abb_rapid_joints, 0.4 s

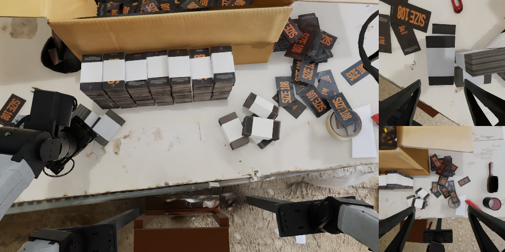R joints -13 77 98 -84 -7 -10, 275 -355 322, 48 1 -88, -2 -100 -2, 98. L joints -14 78 46 -49 -11 -54, 243 286 77, 20 16 -97, 66 -76 1, 80. Camera 115 10 707, 22 -2 -97, -11 -99 0
T_ROB_R: MoveAbsJ [-13.4,76.8,98.5,-84.0,-7.1,-10.5], vmax, fine, tool0;
T_ROB_R: g_MoveTo 98.2;
T_ROB_L: MoveAbsJ [-13.5,77.6,46.2,-49.5,-11.4,-53.7], vmax, fine, tool0;
T_ROB_L: g_MoveTo 79.6;

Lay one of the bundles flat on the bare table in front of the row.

T_ROB_L: MoveAbsJ [-13.5,77.9,46.4,-50.0,-12.0,-53.7], vmax, fine, tool0;
